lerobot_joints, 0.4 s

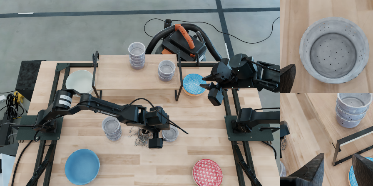R joints -22 50 63 -56 3 1, 105 -239 289, 32 66 -67, 90 -43 1, 27. L joints -4 126 90 -16 -1 0, -32 -91 71, -3 -60 -80, -100 5 0, 78. Camera -298 4 1022, 44 2 -90, 0 -100 -2
{"right_j1.pos": -22.1, "right_j2.pos": 49.5, "right_j3.pos": 63.1, "right_j4.pos": -56.4, "right_j5.pos": 3.0, "right_j6.pos": 0.8, "right_grip.pos": 34, "left_j1.pos": -3.6, "left_j2.pos": 125.5, "left_j3.pos": 90.0, "left_j4.pos": -16.4, "left_j5.pos": -0.8, "left_j6.pos": -0.1, "left_grip.pos": 98}

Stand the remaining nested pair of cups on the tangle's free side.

{"right_j1.pos": -22.1, "right_j2.pos": 49.5, "right_j3.pos": 63.1, "right_j4.pos": -56.4, "right_j5.pos": 3.0, "right_j6.pos": 0.8, "right_grip.pos": 34, "left_j1.pos": -3.7, "left_j2.pos": 117.7, "left_j3.pos": 94.0, "left_j4.pos": -28.1, "left_j5.pos": -0.8, "left_j6.pos": -0.1, "left_grip.pos": 100}
